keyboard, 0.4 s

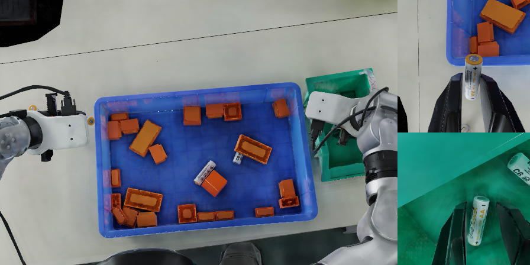R 260 916 254, -11 98 13, 28 -10 95, 26. L -197 829 240, 50 77 39, 7 42 -91, 14. Camera 932, 0 97 26, 100 0 0

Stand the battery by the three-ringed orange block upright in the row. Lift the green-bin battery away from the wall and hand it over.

R> d1 f2 x26 L> a36 f1 w11 i1 q11 l12 x14
